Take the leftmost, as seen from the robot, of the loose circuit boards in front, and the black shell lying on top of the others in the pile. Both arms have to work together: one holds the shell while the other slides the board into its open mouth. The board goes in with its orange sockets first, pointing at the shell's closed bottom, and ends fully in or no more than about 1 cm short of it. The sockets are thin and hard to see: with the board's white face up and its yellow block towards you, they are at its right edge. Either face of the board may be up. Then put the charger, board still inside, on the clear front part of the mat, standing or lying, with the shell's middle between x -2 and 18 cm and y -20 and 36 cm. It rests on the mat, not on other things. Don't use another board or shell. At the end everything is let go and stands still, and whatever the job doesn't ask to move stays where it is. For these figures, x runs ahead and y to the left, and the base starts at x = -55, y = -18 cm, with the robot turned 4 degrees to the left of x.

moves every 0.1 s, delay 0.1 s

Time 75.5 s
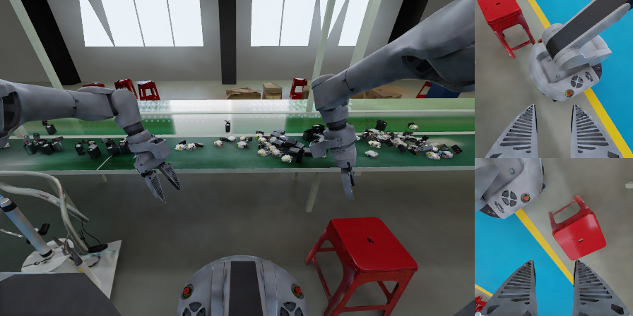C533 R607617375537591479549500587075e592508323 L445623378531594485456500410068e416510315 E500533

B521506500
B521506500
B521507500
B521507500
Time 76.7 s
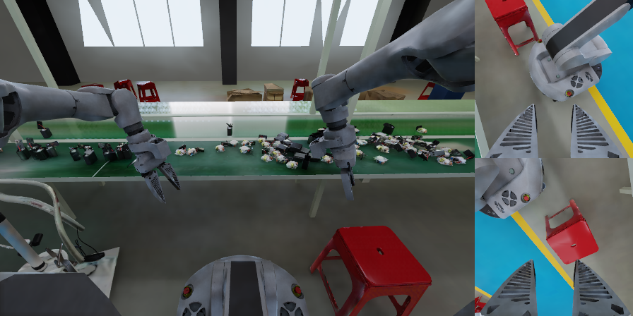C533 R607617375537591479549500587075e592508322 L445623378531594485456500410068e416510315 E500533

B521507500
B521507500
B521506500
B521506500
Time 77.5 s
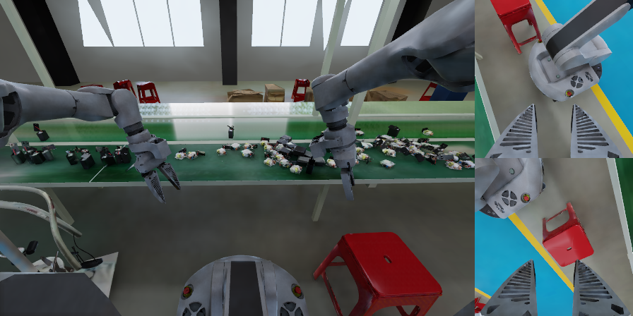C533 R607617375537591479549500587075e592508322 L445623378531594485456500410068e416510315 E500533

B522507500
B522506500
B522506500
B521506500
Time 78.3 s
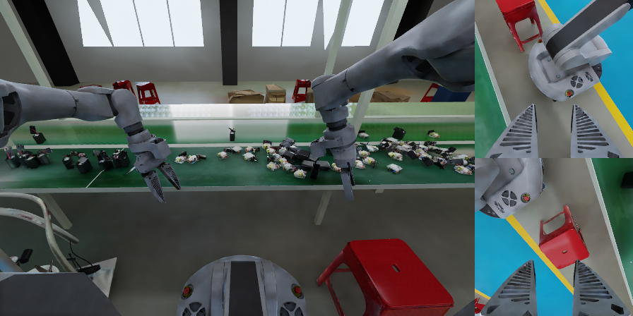C533 R607617375537591479549500587075e592508322 L445623378531594485456500410068e416510315 E500533

B521507500
B521506500
B521506500
B521506500
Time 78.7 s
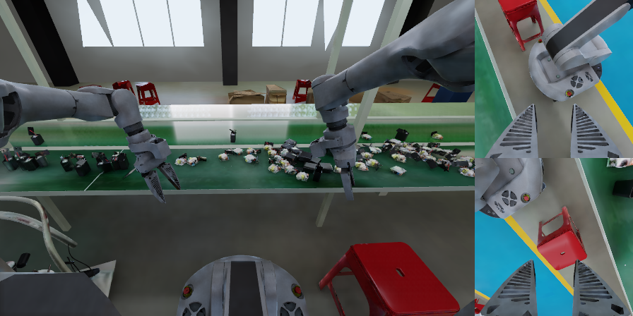C533 R607617375537591479549500587075e592508322 L445623378531594485456500410068e416510315 E500533

B522507500
B522507500
B522507500
B521507500
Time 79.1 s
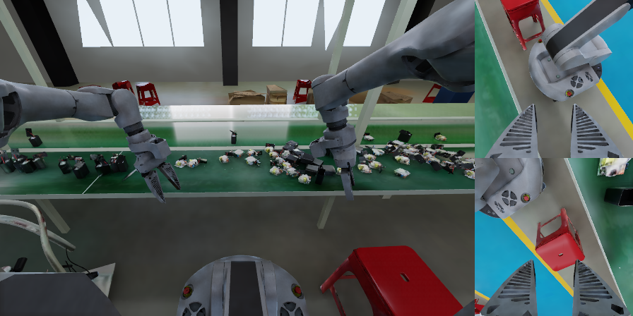C533 R607617375537591479549500587075e592508322 L445623378531594485456500410068e416510315 E500533

B521507500
B521506500
B521506500
B521506500
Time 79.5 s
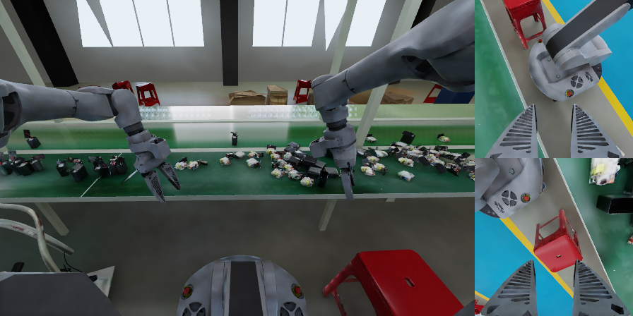C533 R607617375537591479549500587075e592508322 L445623378531594485456500410068e416510315 E500533

B521507500
B521507500
B521507500
B521507500
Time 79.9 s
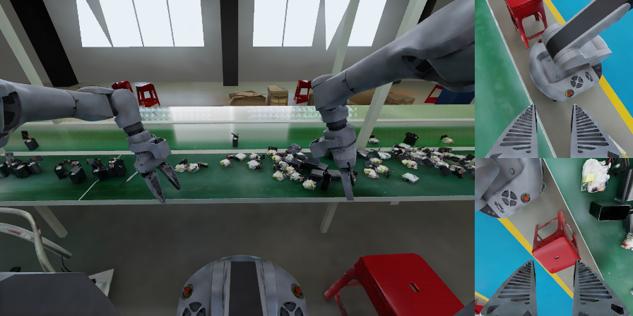C533 R607617375537591479549500587075e592508322 L445623378531594485456500410068e416510315 E500533

B521506500
B521506500
B521506500
B521507500
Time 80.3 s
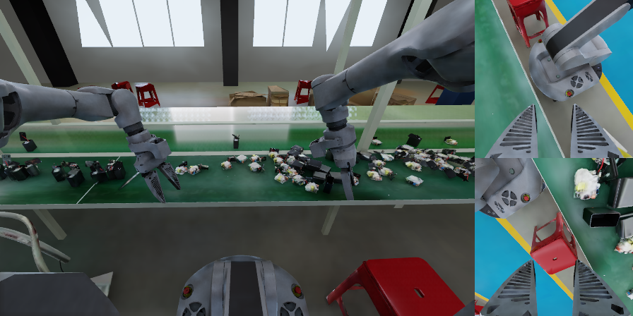C533 R607617375537591479549500587075e592508322 L445623378531594485456500410068e416510315 E500533

B521507500
B522507500
B522507500
B522506500
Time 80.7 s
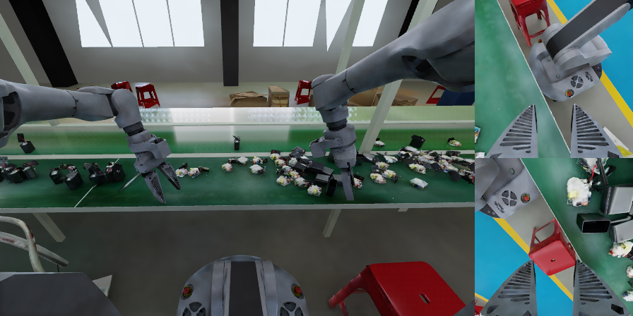C533 R607617375537591479549500587075e592508322 L445623378531594485456500410068e416510315 E500533

B521506500
B521506500
B521507500
B521507500
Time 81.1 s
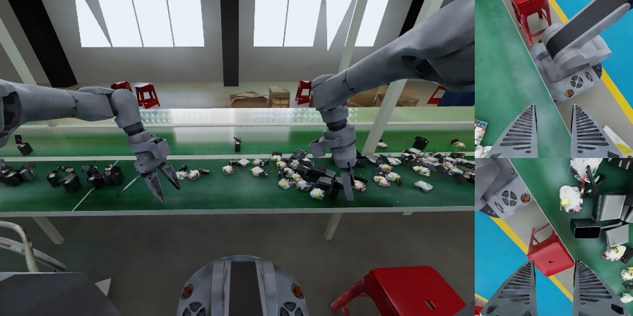C533 R607617375537591479549500587075e592508322 L445623378531594485456500410068e416510315 E500533

B521507500
B521507500
B521507500
B521506500
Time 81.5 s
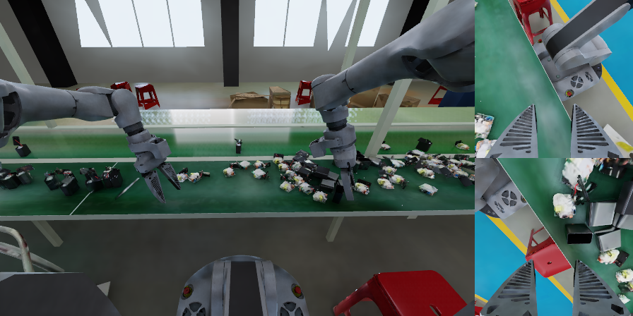C533 R607617375537591479549500587075e592508322 L445623378531594485456500410068e416510315 E500533

B521506500
B521506500
B521507500
B521507500
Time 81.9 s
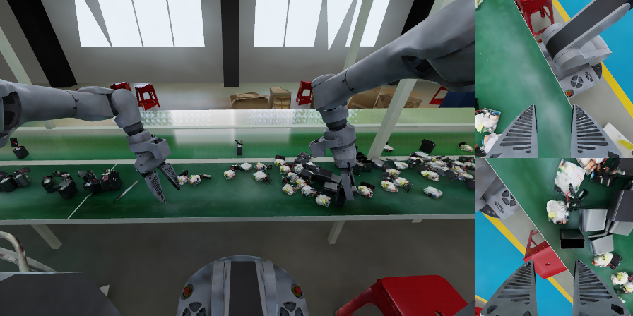C533 R607617375537591479549500587075e592508322 L445623378531594485456500410068e416510315 E500533

B522507500
B522507500
B522506500
B521506500
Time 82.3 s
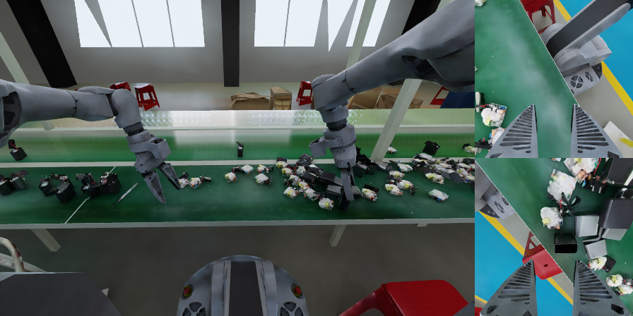C533 R607617375537591479549500587075e592508322 L445623378531594485456500410068e416510315 E500533

B521506500
B521507500
B521507500
B521507500
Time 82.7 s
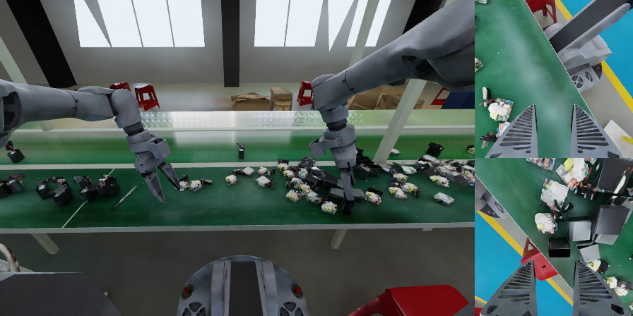C533 R607617375537591479549500587075e592508322 L445623378531594485456500410068e416510315 E500533

B521507500
B521506500
B521506500
B521506500
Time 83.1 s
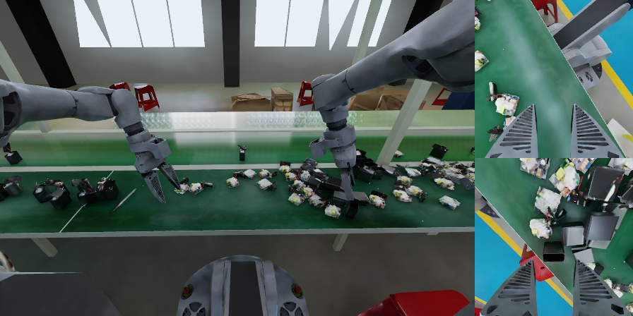C533 R607617375537591479549500587075e592508322 L445623378531594485456500410068e416510315 E500533

B521507500
B521507500
B522507500
B522507500
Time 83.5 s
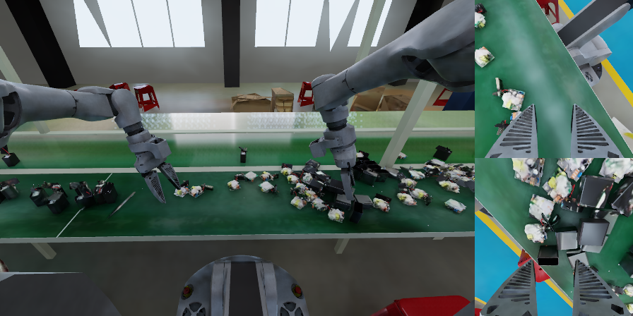C533 R607617375537591479549500587075e592508322 L445623378531594485456500410068e416510315 E500533

B522507500
B521506500
B521506500
B521506500
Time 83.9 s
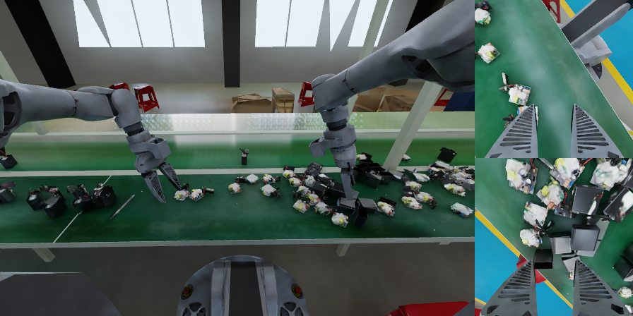C533 R607617375537591479549500587075e592508322 L445623378531594485456500410068e416510315 E500533

B521507500
B521507500
B521507500
B521507500
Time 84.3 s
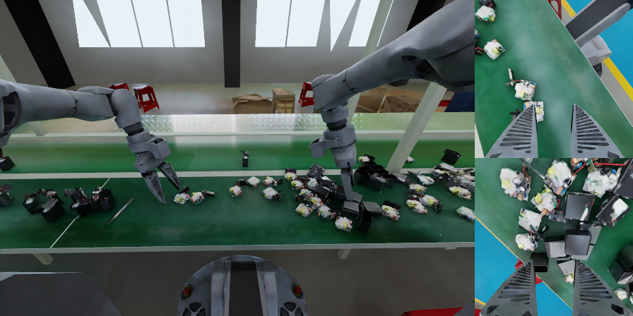C533 R607617375537591479549500587075e592508322 L445623378531594485456500410068e416510315 E500533

B521506500
B521506500
B521506500
B522507500
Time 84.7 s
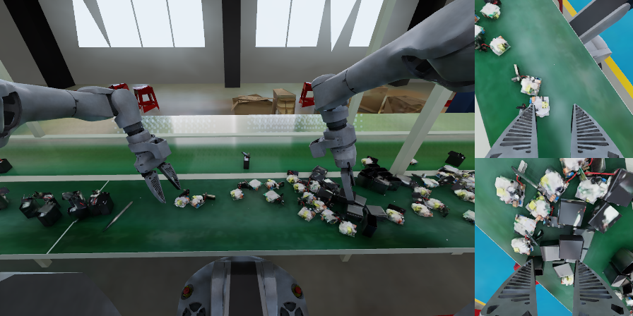C533 R607617375537591479549500587075e592508322 L445623378531594485456500410068e416510315 E500533

B521507500
B522507500
B521507500
B516505500
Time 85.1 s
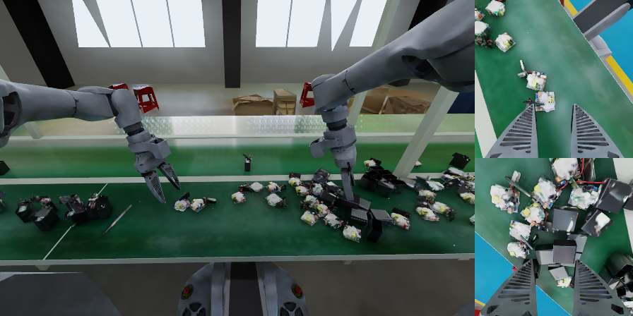C533 R607617375537591479549500587075e592508322 L445623378531594485456500410068e416510315 E500533

B512504500
B507503500
hold
hold
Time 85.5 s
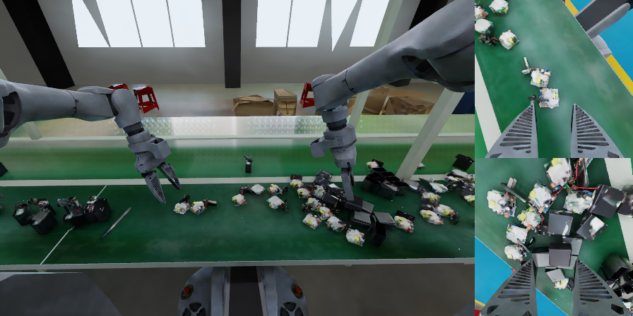C533 R607617375537591479549500587075e592509322 L445623378531594485456500410068e416510315 E500533

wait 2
R503511505502501498500 L503513504500499500500
R505521508503501496500 L505523508
R504522504501501496500 L507522506500499500500
R504520498 L508518501
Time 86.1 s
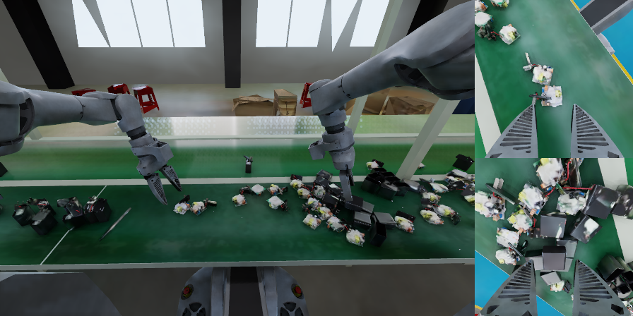C533 R608621378539590482550496587075e590512323 L446628380530594485457500410068e419513317 E500533

R506518496 L506516499
R506516495 L504516498e509501505
R504510496 L501510499e509498504
R502509496 L506501505
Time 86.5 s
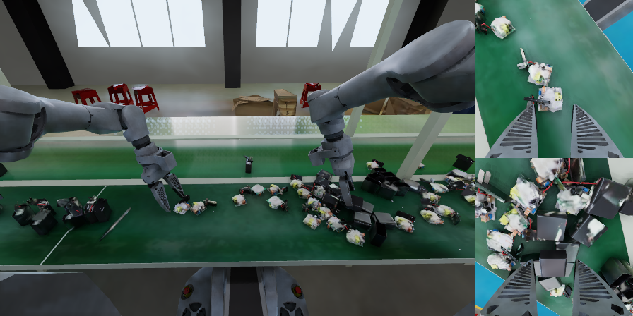C533 R611626378541589482550495586075e590516324 L448635379530594484457499410068e422516319 E500533

R502510497e499500500 L505504502
R502510496e499499501 L503507499
R503506499 L503508498
R503506499 L503508498
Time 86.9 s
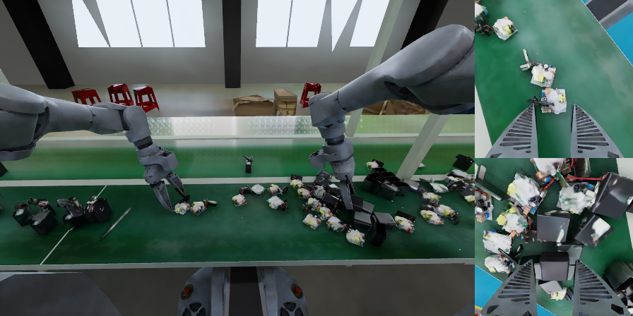C533 R611629377540590481550495586075e590517324 L449636380531594485457500410068e423516320 E500533

R504507497 L502508499e508499504
R504508496 L501508499e509499504
R503507496 L505499504
R501505497 L503499502
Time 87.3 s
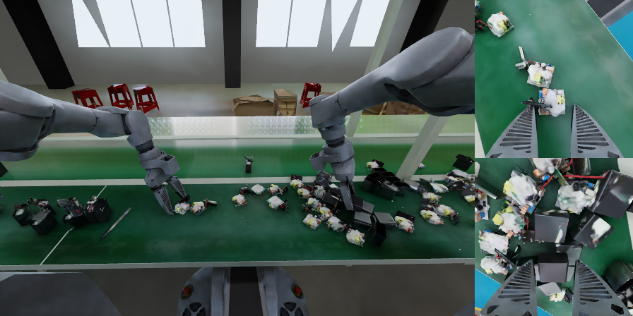C533 R612631377541590482550495587075e590518324 L449639379530594485457499410068e425517320 E500533

R501503497 L502500501
R501503497
R501503497
R500502498
R500502498
R501502498
hold
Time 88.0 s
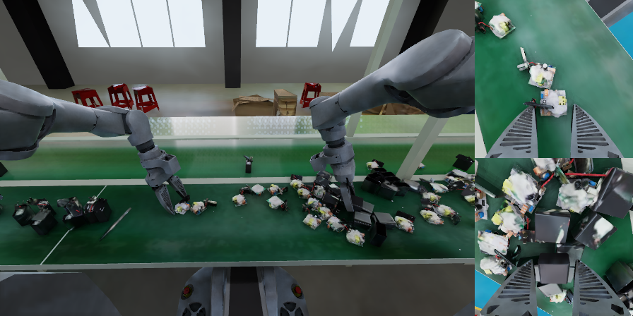C533 R612631377540590482550495586075e590518324 L450639379530594485457500410068e425517321 E500533

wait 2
R500500500500500500493 L500500500500500500493
R500500500500500500493 L500500500500500500493
R500500500500500500485 L500500500500500500485
R500500500500500500485 L500500500500500500485
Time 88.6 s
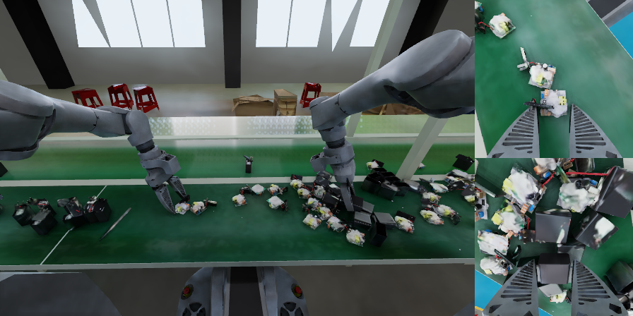C533 R612632376540590481550495586065e590518324 L450639379531594485457500410058e425517321 E500533

R500500500500500500485 L500500500500500500485
R500500500500500500485 L500500500500500500485
R500500500500500500493 L500500500500500500493
R500500500500500500493 L500500500500500500493
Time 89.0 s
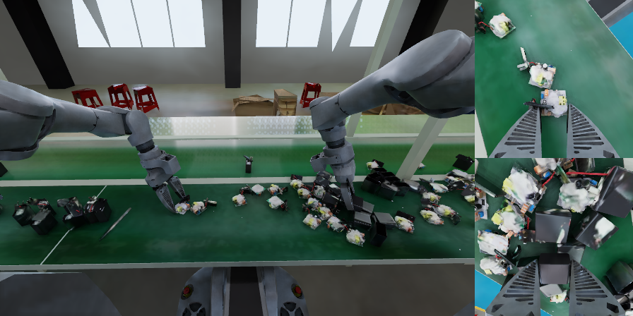C533 R612632376540590481550495586058e590518323 L450639379531594485457500410050e425517320 E500533

R500487500500500500493 L499493500500500500493
R500474500 L498486501
R495466500499487507490 L495476503
R490465498497474513490 L493469502
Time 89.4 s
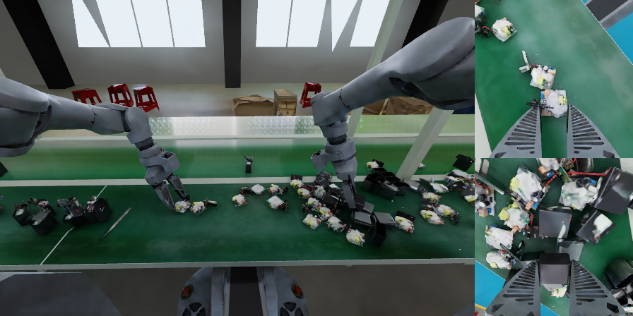C533 R612627375540590481547498588058e593512322 L450635379531594485457500410050e424514320 E500533

R482470496497466516490 L503470498501503502490
R475478494498463516490 L512473493503506503490
R467485489499461516490 L521479494504507503490
R461487486500461515490 L526483496503506503490e509471498
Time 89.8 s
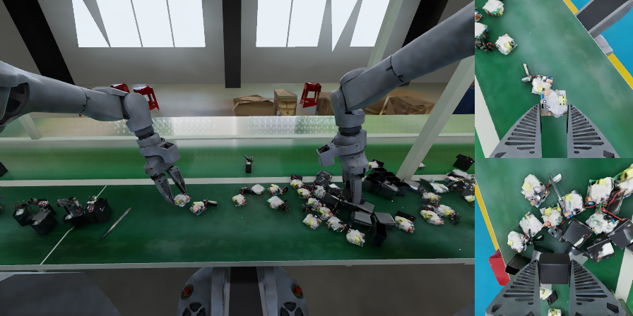C533 R604619371527596492500508600058e608494311 L453625377528595485452501413050e421504317 E500533

R455490483502460514490e534489464 L529489496502506504490e516475502
R452492482503460513490e533498465 L535487499503506503490
R446496479505460512490 L533493496502505502490
R446497478507459510490 L530496495502505503490
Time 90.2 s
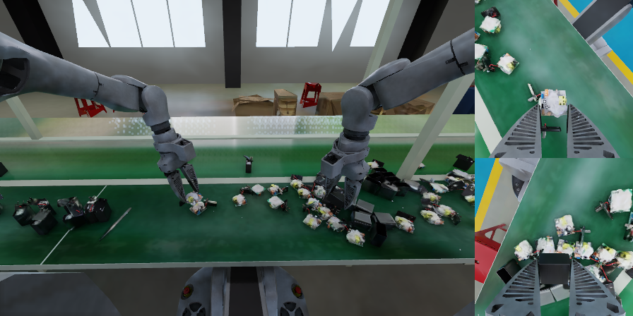C533 R587617363509599505444501583058e620489298 L466621374524596486445501417050e425496317 E500533

R444499477508459508490 L531497495502505503490
R443500478510460507490e517513482 L532498495502505503490
R444503478511460505490e517520486 L531499494502505503490
R441505478512461505490 L532500494502505503490
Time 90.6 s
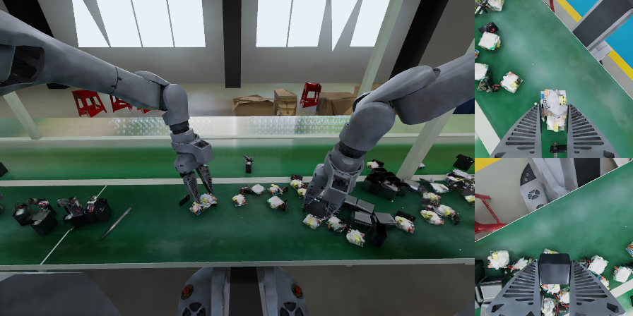C533 R565618355493598518408486537058e626490291 L479620371520597486439501421050e430492318 E500533

R444509478514461503490 L532501494502505503490
R448510479515461502490 L532502492501505502490
R451511484517463500490e502519505 L532503491501505502490
R454512487519464499490e502525508 L532504489501505503490e526495504
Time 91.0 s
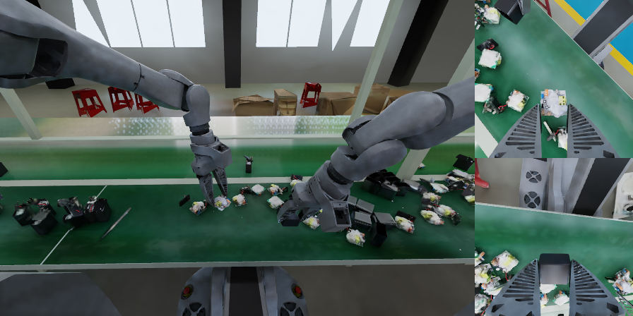C533 R543621348475592530404482477058e627494290 L491621369516598487434501425050e438490320 E500533

R455513490520465499490 L531506487501505503490e527495503
R459513493521465498490 L530506487502506503490
R467514497513478498490 L522506488501504502490
R473514502504491499490e489523521 L516505489
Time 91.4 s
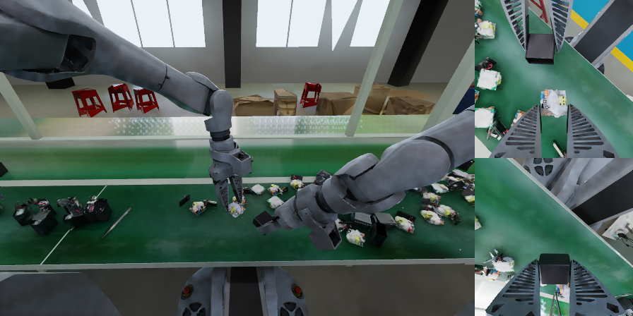C533 R527625346461583540426498433058e626501295 L503623364512598488428500430050e447489321 E500533

R484508506502497499490e495519511 L508503494
R499507500 L503501498
hold
R499498504
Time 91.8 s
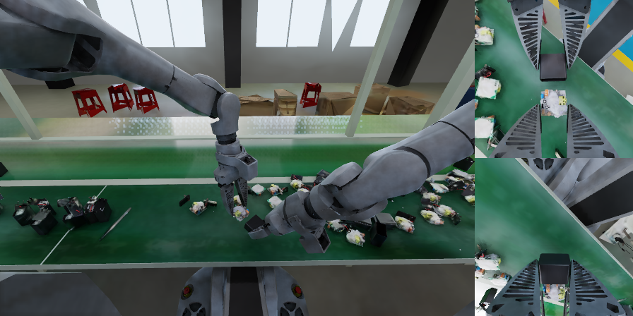C533 R522628346460583540430500429058e624506300 L506624361511599487428500431050e449489321 E500533

R499498504
R499498504
R499498503
R499499502
hold
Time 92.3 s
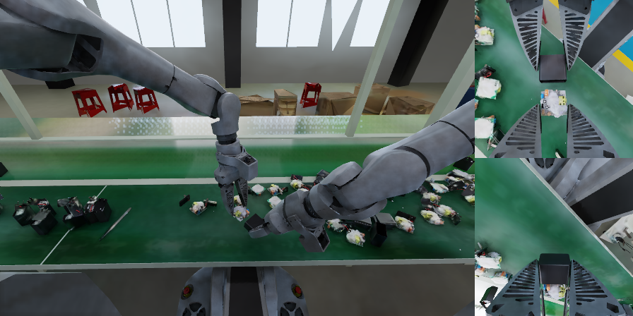C533 R521628346460582540430500429058e624506300 L506624361511599488428500431050e449489321 E500533

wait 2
L503501497500499500490
L506502493499498500490
L506502493
L505502495
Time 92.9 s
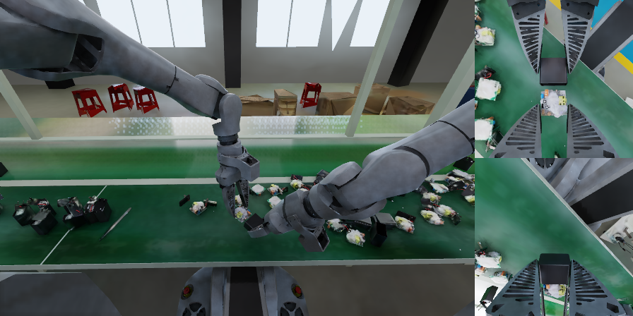C533 R521628347460582540430500429058e624506300 L508624360511598487429499429050e450489321 E500533

L505502495
L505501495
L504501495
L504501496
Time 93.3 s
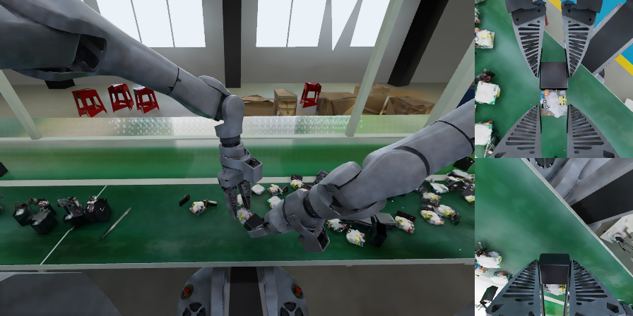C533 R521628347460582540430500429058e624506300 L509625359511598487429499429050e450489321 E500533

L505501495
L506501494
L506501495
L505501495
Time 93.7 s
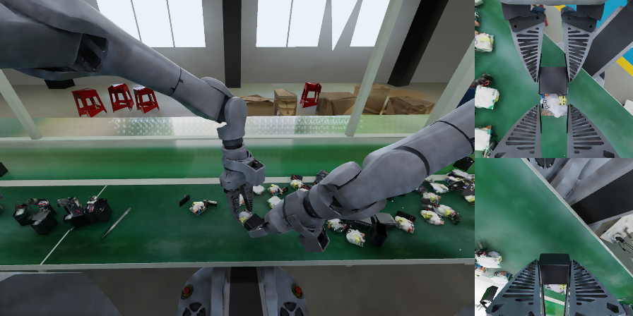C533 R521628347460582540430500429058e624506300 L511625357511598487429499429050e451489321 E500533

L504501496
L504500496
L505501496
L504501496
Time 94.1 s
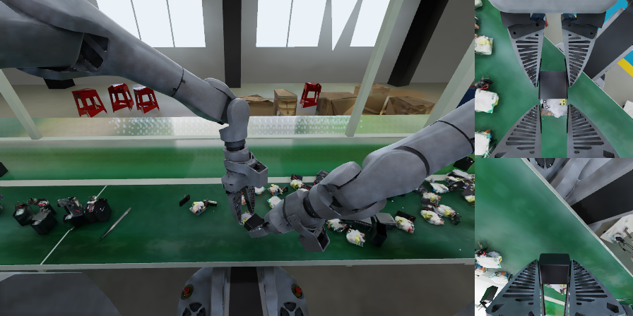C533 R521628347460582540430500429058e624506300 L512626355511598487429499429050e452489321 E500533

L502500498
hold
hold
hold
L501500499500500500514
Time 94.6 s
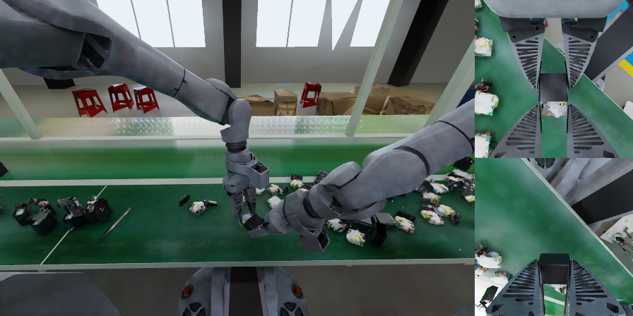C533 R521628347460582540430500429058e624506300 L513626355512598487429499429050e452489321 E500533

L501500499500500500512
L501500500500501500509
hold
hold
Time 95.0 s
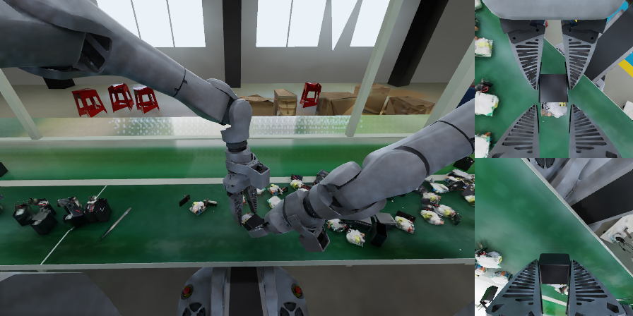C533 R521628347460582540430500429058e624506300 L514626354512598487429499429060e452489321 E500533

hold
L495499505
L489498510
L486498514
L486498514500501499500
L492499507500501499493
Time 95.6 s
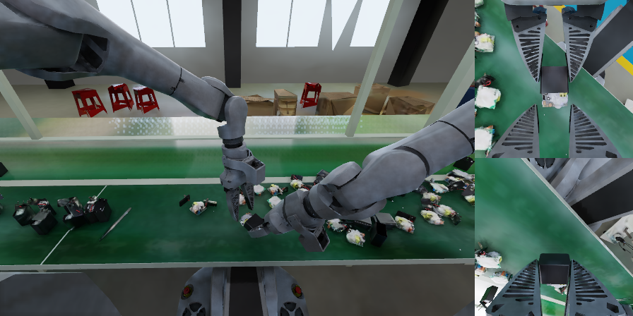C533 R521628347460582540430500429058e624506300 L510625358512598487428499430060e451489322 E500533

L497501501500500500493
L502502495500500501485
L506503492500500501485
L508502492500500500485
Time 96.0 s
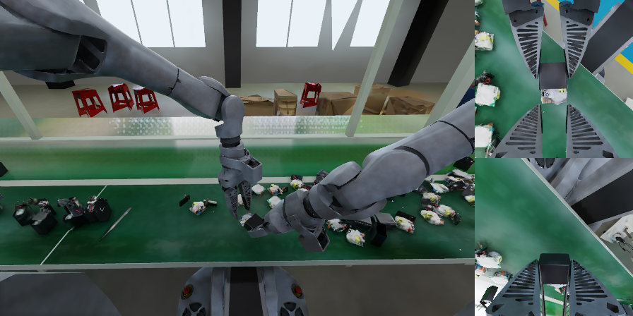C533 R521628347460582540430500429058e624506300 L510625358512598487428499431043e450489322 E500533

L508501493500499500488
L506501494500499500493
L503501494
L502502494
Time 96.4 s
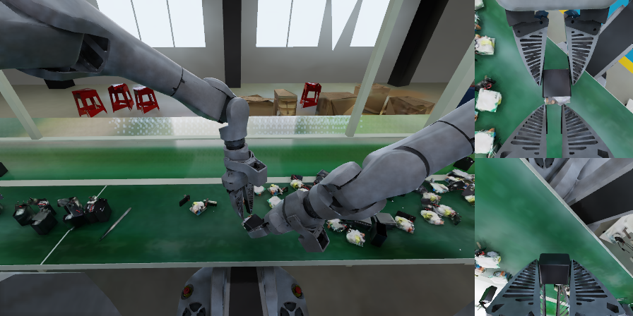C533 R521628346459582540430500429058e624506300 L513625357512598488428500430027e452489322 E500533

L503502493
L504502492
L504502491
L503502493
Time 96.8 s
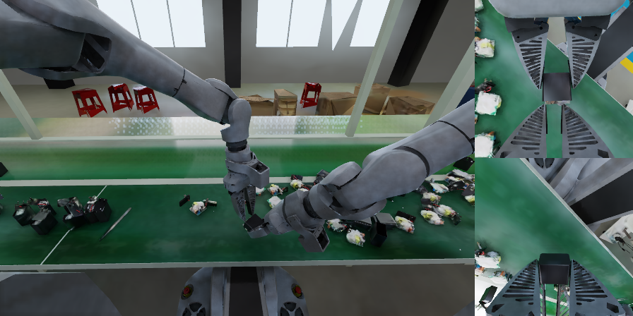C533 R521628346460582540430500429058e624506300 L514626355512598487428500430027e452489321 E500533

L501501498
hold
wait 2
R500503499499500499490 L493498507
R500506499498500498490 L485497515
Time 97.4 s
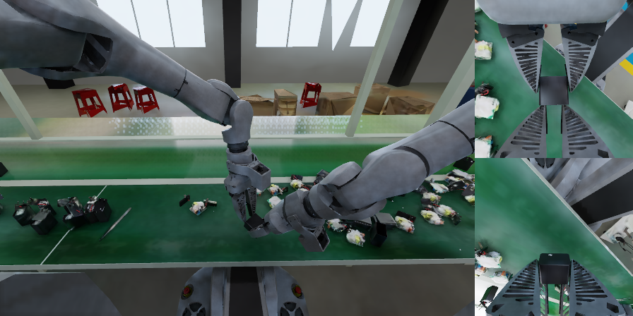C533 R521628347460582540430501429058e623506300 L514626354512598487428500430027e452489321 E500533

R501512498496500496490 L479494520500500500540
R502516497494500495490 L478492521500500500540
R502517496494499494490 L478492520500500500524
R502515496495499495490 L480493518500501500506
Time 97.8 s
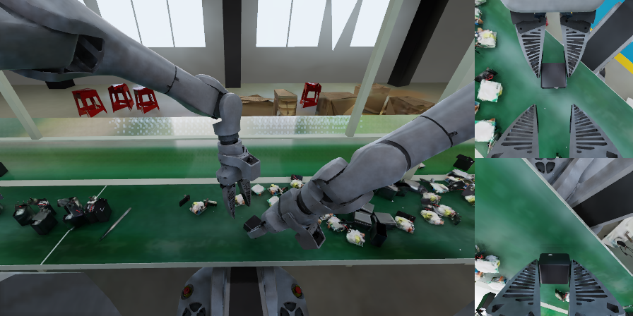C533 R521631348464586536429500429058e619506305 L507623361512598487429500430065e449489322 E500533

R501512496496500496490 L485495512
R501509496497500497490 L487496510
R502507497498500498490 L488497509
R502505497498500498490 L489497509
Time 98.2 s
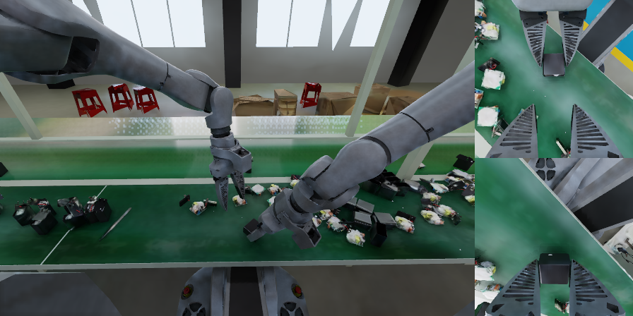C533 R521635347468589533430501429058e615506309 L502621366513598487428500430068e447490322 E500533

R501504497 L490498507
R501504497 L491499506
R502504496498500499490 L492499504e505498500
R501506497 L494499502e506497499
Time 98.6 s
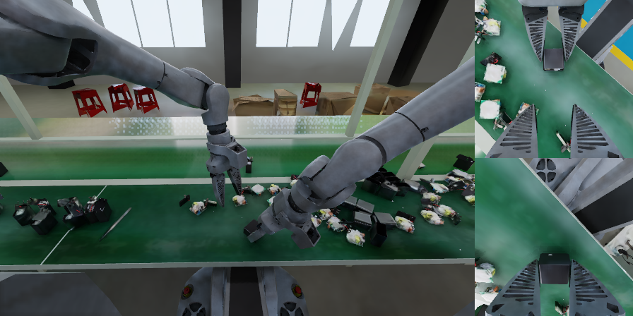C533 R521636347469589532430501429058e614506310 L499620369512598487429499430068e447490322 E500533

R501507497 L501497503
R501508496 L501499502
R500506498
R500504498
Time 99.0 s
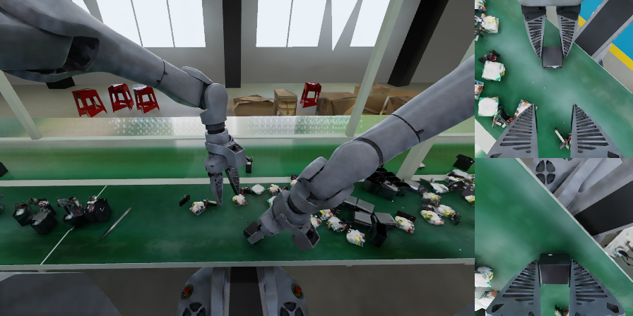C533 R521638347469590531430501429058e613507310 L498620370512598487428499430068e448490322 E500533

R500502498
R500501498
R501501498
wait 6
R500501500500500500519
